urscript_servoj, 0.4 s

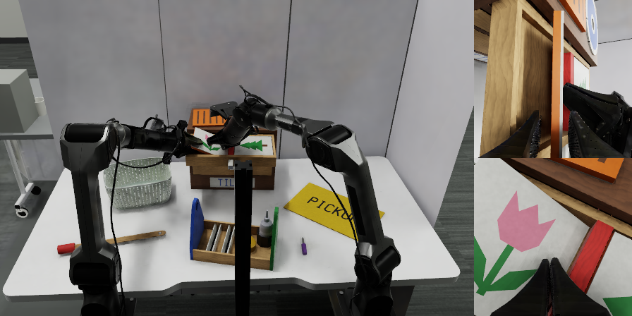R joints 41 118 -105 -13 44 19, 442 25 218, 56 28 -78, 45 -89 0, 0. L joints -4 102 -66 -85 55 42, 416 107 235, 41 -83 -38, -2 -42 91, 22. Camera -657 28 870, 84 -3 -54, -4 -100 0
servoj([0.7098, 2.0612, -1.8240, -0.2353, 0.7757, 0.3346]) # right
rq_move(255) # right
servoj([-0.0664, 1.7741, -1.1443, -1.4904, 0.9579, 0.7247]) # left
rq_move(198) # left

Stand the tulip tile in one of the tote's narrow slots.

servoj([0.7100, 2.0733, -1.8348, -0.2273, 0.7920, 0.3307]) # right
servoj([-0.0688, 1.7739, -1.1524, -1.4860, 0.9593, 0.7177]) # left
rq_move(199) # left
